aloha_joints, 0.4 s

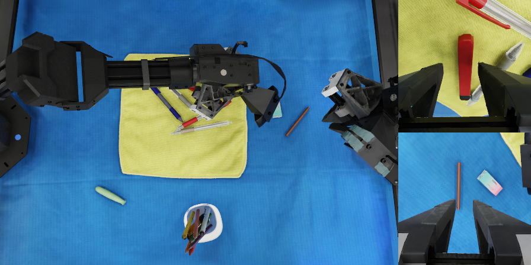R joints 1 -41 51 0 57 -53, 0 -249 167, 0 38 -93, 59 75 31, 15. L joints 8 51 -38 14 96 33, 115 -15 32, 19 35 -92, -89 45 -1, 31. Camera -162 4 791, 22 -1 -98, 1 -100 2
[0.133, 0.891, -0.660, 0.236, 1.676, 0.583, 0.46, 0.026, -0.710, 0.896, -0.008, 0.993, -0.923, 0.23]

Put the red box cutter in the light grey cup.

[0.134, 0.909, -0.642, 0.232, 1.670, 0.585, 0.48, 0.026, -0.710, 0.896, -0.008, 0.993, -0.923, 0.24]
